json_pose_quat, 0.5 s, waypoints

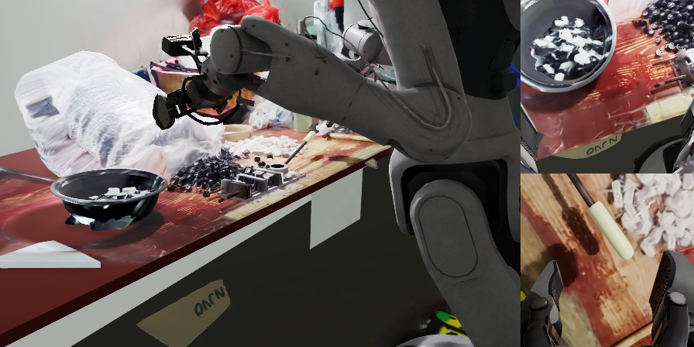R 438 -278 112, 36 29 -89, 91 -31 27, 81. L 358 338 232, 79 -22 -57, -26 -96 1, 121. Camera -446 1151 463, 58 -76 -29, -79 -61 0
{"right": {"position": [0.438, -0.278, 0.112], "rotation": [0.007, -0.775, -0.586, -0.236], "gripper": 0.081}, "left": {"position": [0.358, 0.338, 0.232], "rotation": [0.065, 0.878, -0.116, 0.460], "gripper": 0.121}}

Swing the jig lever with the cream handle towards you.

{"right": {"position": [0.448, -0.273, 0.103], "rotation": [-0.003, -0.753, -0.625, -0.206], "gripper": 0.080}}
